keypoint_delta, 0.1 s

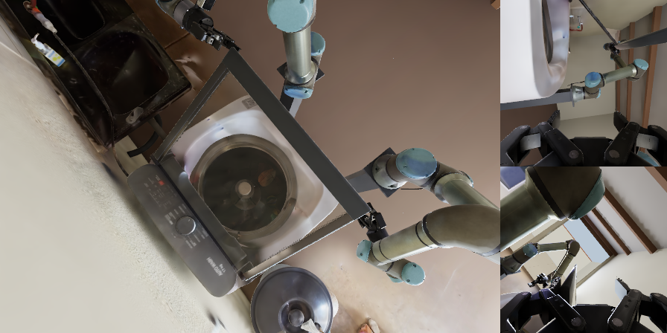R -60 745 489, 69 -14 -71, -52 -78 -35, 88. L 453 1140 57, -43 -5 90, 13 -99 1, 88. Camera 1806, 0 98 18, 100 0 0

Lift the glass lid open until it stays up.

R498497498501498500499499500 L500500500500500500500500500
